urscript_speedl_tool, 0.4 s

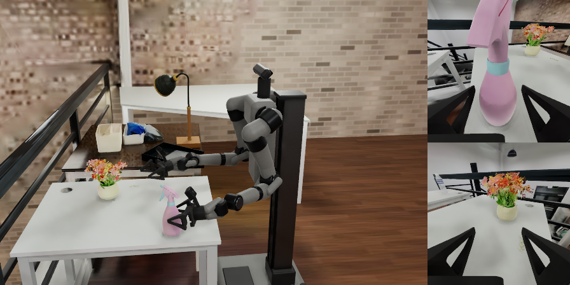R -327 796 1746, -82 8 -56, -57 0 82, 90. L -161 806 1370, -97 18 15, 15 -1 99, 89. Base. Camera 887, 0 34 94, 100 0 0

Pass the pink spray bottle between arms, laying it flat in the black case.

speedl(in_tool([-0.003, 0.000, -0.020, 0.06, 0.01, 0.00]), a=5) # right
rq_move(1) # right
speedl(in_tool([0.002, 0.000, 0.012, 0.00, 0.00, 0.01]), a=5) # left
rq_move(109) # left
set_base([0.000, 0.000, 0.000])
